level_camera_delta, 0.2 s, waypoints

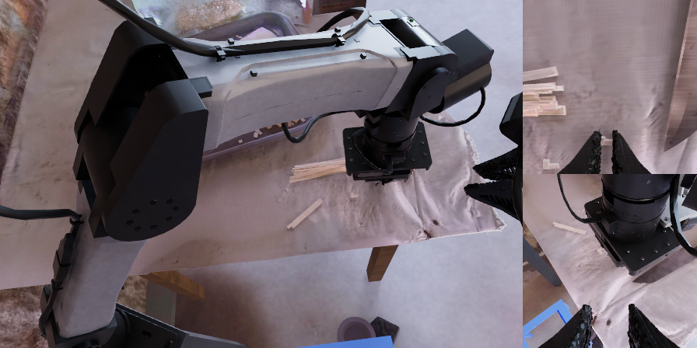R 163 392 170, -66 63 41, 54 1 84, 25. L 81 523 247, 0 100 0, 100 0 -1, 10. Camera 536, -16 88 45, 98 18 0

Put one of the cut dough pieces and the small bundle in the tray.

R500500500500500500501 L499496500499500501497
